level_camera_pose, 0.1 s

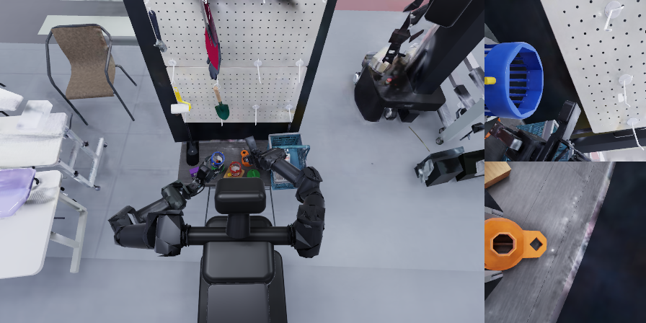R 38 1388 750, -24 83 51, 90 0 43, 55. L -140 1233 641, 52 18 84, 79 26 -55, 62. Camera 1480, 0 89 46, 100 0 0
R509847438476583551590500543055 L465808410552518584579526445062

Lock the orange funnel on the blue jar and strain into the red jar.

R509849438476583550590500543054 L465808410552518584580526445021
